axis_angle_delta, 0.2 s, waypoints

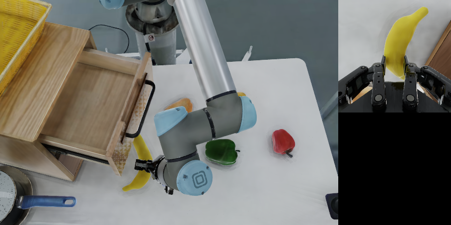R 609 318 69, -12 -53 -84, 37 -81 45, 35. Camera 823 517 998, -39 -22 -90, -46 89 -2

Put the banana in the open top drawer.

position: -1.1 5.2 10.5; rotation: 0.86 0.26 -0.45 6.4; gripper: 0.0
